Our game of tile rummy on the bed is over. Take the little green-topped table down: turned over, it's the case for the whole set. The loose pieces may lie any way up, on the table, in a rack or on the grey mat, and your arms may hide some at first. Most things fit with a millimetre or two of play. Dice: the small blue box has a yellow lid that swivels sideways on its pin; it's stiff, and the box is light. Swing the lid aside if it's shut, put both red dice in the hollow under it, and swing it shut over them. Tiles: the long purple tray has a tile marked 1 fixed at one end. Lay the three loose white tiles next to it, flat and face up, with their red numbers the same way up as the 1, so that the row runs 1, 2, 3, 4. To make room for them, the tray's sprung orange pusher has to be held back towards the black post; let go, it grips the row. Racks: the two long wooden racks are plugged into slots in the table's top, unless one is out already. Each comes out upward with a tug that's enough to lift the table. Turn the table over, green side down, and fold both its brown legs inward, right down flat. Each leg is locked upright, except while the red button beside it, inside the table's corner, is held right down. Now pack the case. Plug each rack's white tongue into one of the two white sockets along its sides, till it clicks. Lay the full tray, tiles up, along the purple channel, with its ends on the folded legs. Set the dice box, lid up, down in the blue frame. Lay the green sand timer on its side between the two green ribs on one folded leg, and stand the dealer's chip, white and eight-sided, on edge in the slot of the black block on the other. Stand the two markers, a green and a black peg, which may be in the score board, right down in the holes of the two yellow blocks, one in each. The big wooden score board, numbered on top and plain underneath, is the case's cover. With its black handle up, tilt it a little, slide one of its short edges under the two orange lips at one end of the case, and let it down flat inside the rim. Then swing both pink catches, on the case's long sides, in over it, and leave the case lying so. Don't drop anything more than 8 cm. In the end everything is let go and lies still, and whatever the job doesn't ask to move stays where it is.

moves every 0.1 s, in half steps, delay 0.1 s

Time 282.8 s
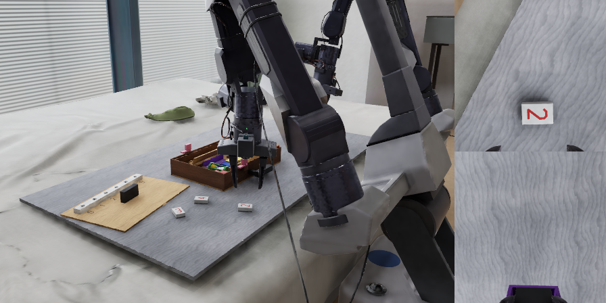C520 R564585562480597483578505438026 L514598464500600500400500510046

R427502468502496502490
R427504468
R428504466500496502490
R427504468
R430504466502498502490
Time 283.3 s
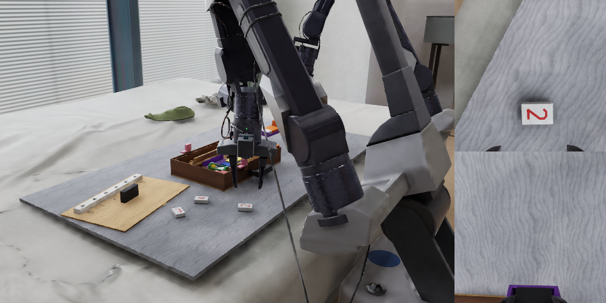C520 R547585556479596484579507439026 L514598464500600500400500510046

R430504466
R430504464500496502490
R427504468502496502490
R427506468
R430506466500498502490
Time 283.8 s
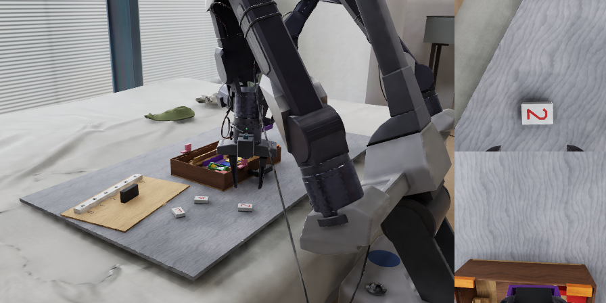C520 R529584549477596486579510439026 L514598464500600500400500510046

R430508466502498502490
R430510466
R432510467500498502490
R458512477
R479530485500498500490
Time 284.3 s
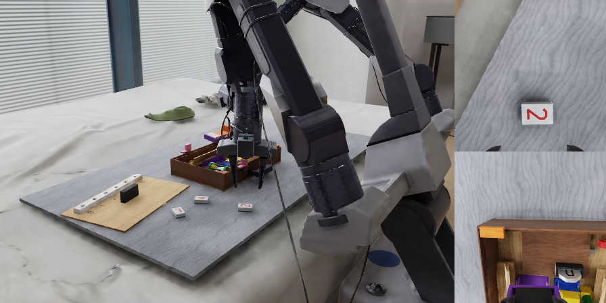C520 R513585542474596486579513440026 L514598464500600500400500510046

R488540491
R485542493502500502490
R487536495
R491528496
R495524497
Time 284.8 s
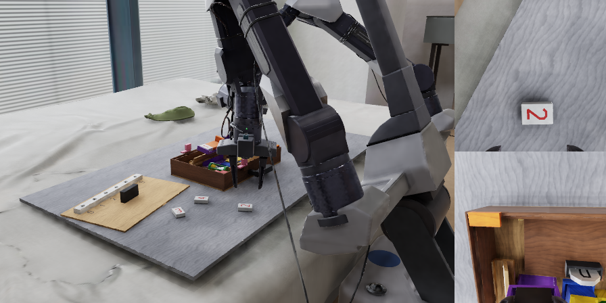C520 R509592540474596487579514440026 L514598464500600500400500510046

R494518499
R496514501
R495514503
R497516503
R499518504
